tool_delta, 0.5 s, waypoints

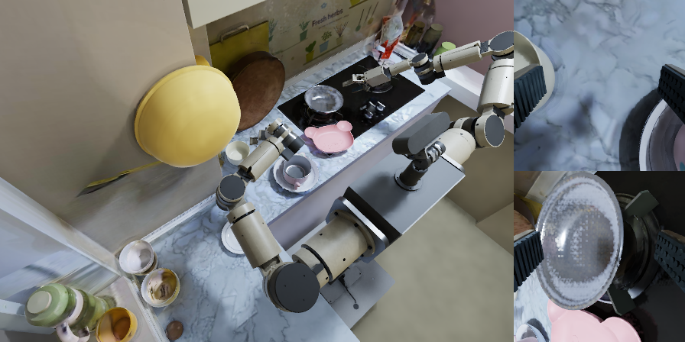R 431 918 1059, -69 68 25, 72 64 24, 75. L 35 964 750, -7 90 44, 100 9 -3, 75. Camera 1070, 0 84 54, 100 0 0

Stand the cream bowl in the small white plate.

R500500500500500500501 L515427517514504477501
